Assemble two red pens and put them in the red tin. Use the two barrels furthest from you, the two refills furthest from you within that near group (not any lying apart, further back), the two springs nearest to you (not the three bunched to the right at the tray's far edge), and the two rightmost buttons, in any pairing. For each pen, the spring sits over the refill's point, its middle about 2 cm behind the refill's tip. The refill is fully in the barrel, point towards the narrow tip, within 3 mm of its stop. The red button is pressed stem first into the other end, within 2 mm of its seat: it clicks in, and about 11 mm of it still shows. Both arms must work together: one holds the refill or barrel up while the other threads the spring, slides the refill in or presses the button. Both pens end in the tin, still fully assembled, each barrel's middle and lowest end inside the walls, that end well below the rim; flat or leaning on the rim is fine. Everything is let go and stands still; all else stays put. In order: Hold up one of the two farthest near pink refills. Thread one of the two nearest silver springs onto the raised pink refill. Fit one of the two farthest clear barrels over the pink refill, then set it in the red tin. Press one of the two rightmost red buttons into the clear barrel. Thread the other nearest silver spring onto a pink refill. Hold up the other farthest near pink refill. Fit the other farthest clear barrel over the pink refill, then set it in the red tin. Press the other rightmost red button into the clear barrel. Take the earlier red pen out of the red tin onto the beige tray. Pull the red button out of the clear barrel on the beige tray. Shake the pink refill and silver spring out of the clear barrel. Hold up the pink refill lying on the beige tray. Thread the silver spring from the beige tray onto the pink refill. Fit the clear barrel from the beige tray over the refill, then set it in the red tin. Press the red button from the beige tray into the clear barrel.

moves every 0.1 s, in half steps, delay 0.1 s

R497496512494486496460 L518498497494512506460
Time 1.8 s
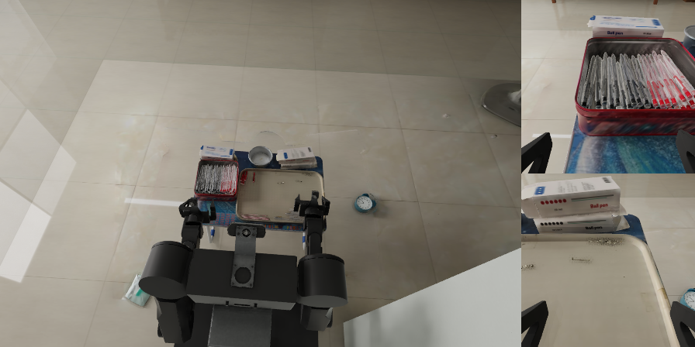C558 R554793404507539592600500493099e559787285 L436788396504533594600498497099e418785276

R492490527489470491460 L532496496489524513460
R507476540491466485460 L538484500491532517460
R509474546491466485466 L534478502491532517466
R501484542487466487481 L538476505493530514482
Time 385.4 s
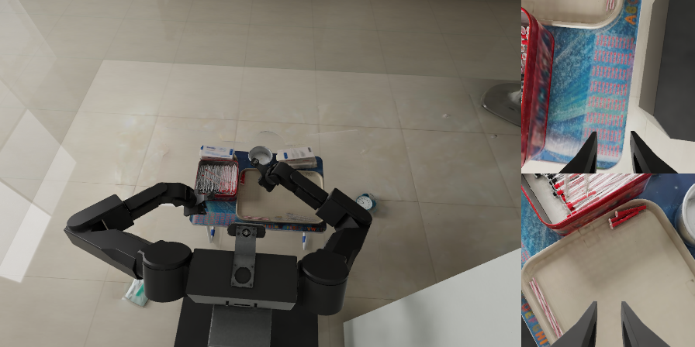C558 R503776410462589527556499583019e587741357 L442784381543590504509500400026e360719340

R517488481
R525492484
R527494486e527478490
R515494487e522476495
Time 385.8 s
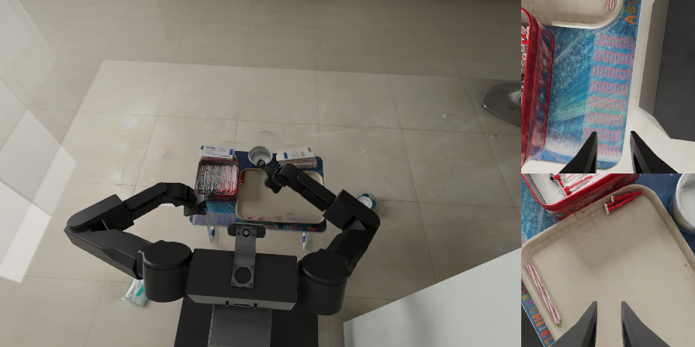C558 R507775408460588526555500584019e592738354 L442784381543590504509500400026e360719340

R513494489
R508492493
R507492491
R509492491
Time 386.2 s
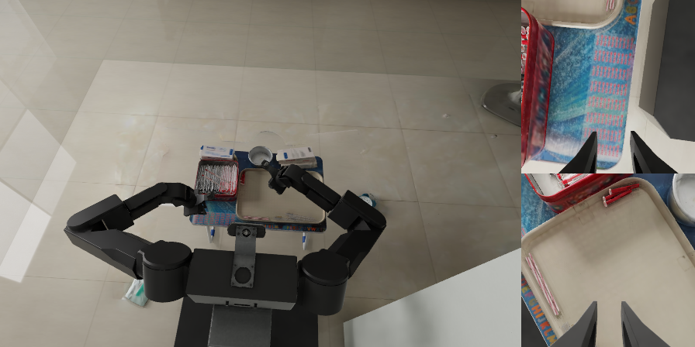C558 R511775407461589526555499584019e596736352 L442784381543590504509500400026e360719340

R509492491
R502494494e508486501
R498496494e504488504
R496494496
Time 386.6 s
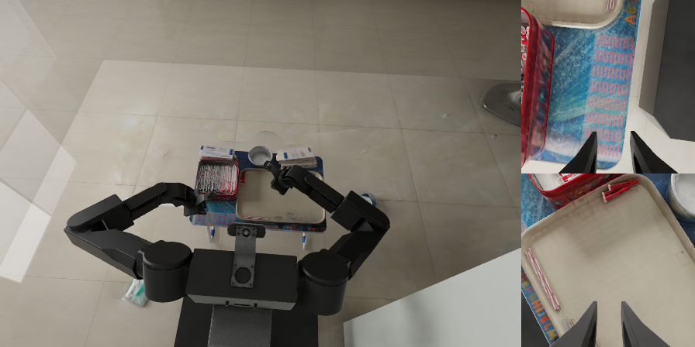C558 R513775406461588526554499584019e597735351 L442784381543590504509500400026e360719340

R494494496
R494494496
R494496496
R496496496
R498498498
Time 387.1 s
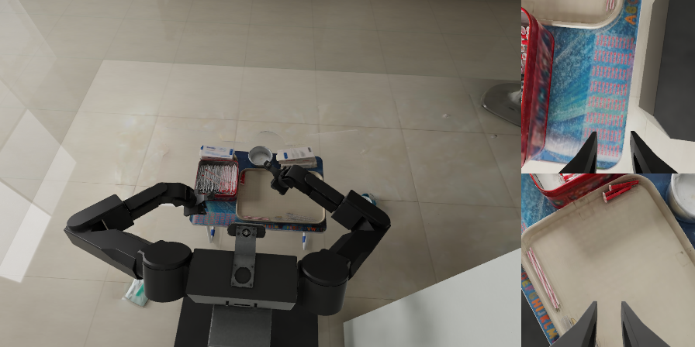C558 R512774406461588526554499584019e597734352 L442784381543590504509500400026e360719340

hold
hold
hold
hold
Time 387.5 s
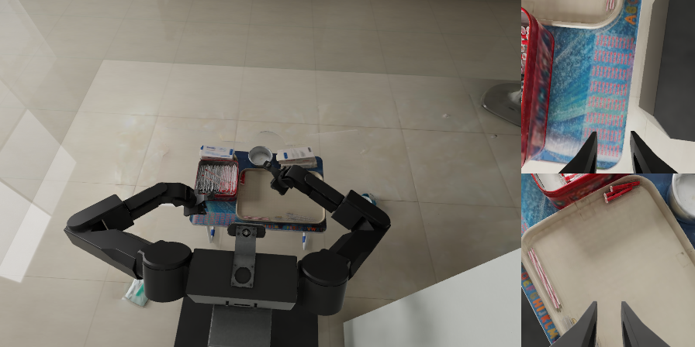C558 R512774406461588526554499584019e597734352 L442784381543590504509500400026e360719340

hold
hold
hold
hold
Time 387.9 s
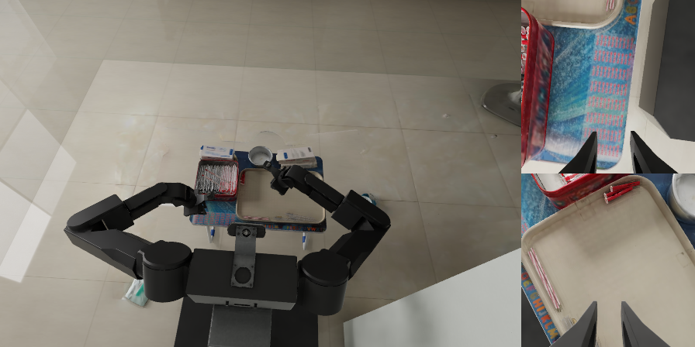C558 R512774406461588526554499584019e597734352 L442784381543590504509500400026e360719340

hold
hold
hold
hold
